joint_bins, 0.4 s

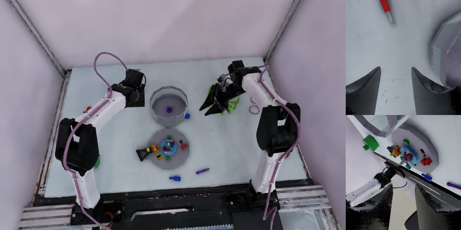R joints 4 114 94 -65 -46 28, 358 -151 154, 2 71 -70, -37 -65 -67, 28. L joints -24 115 90 -34 -16 -16, 451 153 100, 57 5 -82, -2 -100 -7, 41. Camera -91 5 923, 49 -2 -87, -7 -100 -1

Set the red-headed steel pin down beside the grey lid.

128 128 128 128 128 128 88 133 150 138 148 115 111 128
